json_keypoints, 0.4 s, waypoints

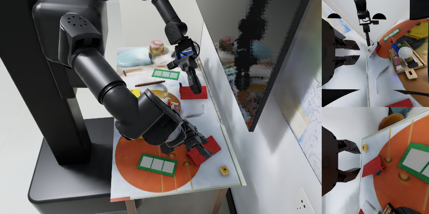R 469 -262 96, 62 10 -78, -12 99 3, 61. L 465 19 199, 20 -83 -53, 66 51 -55, 22. Camera 194 -895 1032, 7 70 -71, 100 -9 0
{"right": {"points": [394.0, -274.9, 189.5, 473.8, -302.7, 95.1, 463.7, -222.0, 97.9]}, "left": {"points": [440.8, 117.9, 261.7, 478.5, 29.3, 187.1, 451.0, 8.2, 209.9]}}

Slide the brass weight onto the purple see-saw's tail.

{"right": {"points": [441.2, -363.6, 129.4, 533.7, -381.2, 44.5, 512.7, -302.4, 44.5]}, "left": {"points": [440.7, 117.8, 261.5, 478.7, 29.5, 186.7, 450.7, 7.9, 210.0]}}
